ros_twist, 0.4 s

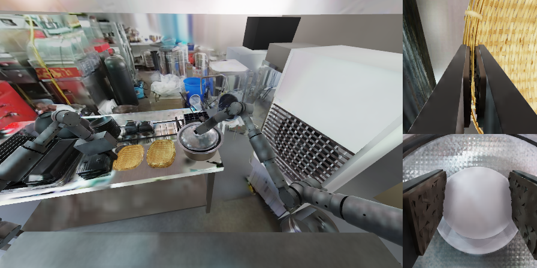R 697 12 148, 42 52 -74, 78 -63 0, 39. L 552 468 71, 11 -24 -96, 16 -95 26, 2. Base. Camera 81 0 655, 75 0 -66, 0 -100 1

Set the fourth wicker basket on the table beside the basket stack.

right_twist: {linear: {x: 0.000, y: 0.000, z: 0.000}, angular: {x: 0.00, y: 0.00, z: 0.00}}
right_gripper: {position: 0.032}
left_twist: {linear: {x: -0.028, y: -0.018, z: -0.047}, angular: {x: -0.01, y: 0.00, z: 0.00}}
left_gripper: {position: 0.000}
cmd_vel: {linear: {x: 0.000, y: 0.000}, angular: {z: 0.000}}
